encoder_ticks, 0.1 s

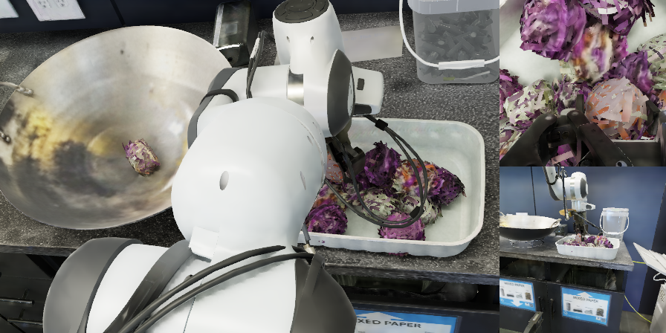R joints -14 48 13 -77 -16 126 49, 746 -57 70, 3 -4 -100, 71 70 -1, 56. Camera 158 -196 873, 56 29 -78, 20 -96 -21
1893,2599,2199,1171,1868,3486,2610,56

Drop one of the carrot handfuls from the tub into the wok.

1889,2598,2204,1169,1870,3480,2607,15
